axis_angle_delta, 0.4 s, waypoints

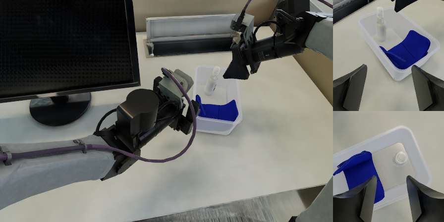R 475 -279 162, 45 61 -65, 80 -60 -2, 48. L 360 -121 157, 64 -76 -12, -76 -65 2, 74. Camera 58 -6 576, 55 -11 -83, -12 -99 6

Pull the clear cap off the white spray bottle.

right position: 0.0 0.0 0.0; gripper: 4.8
left position: 0.3 -1.6 1.9; rotation: -0.60 -0.77 -0.21 5.9; gripper: 7.3
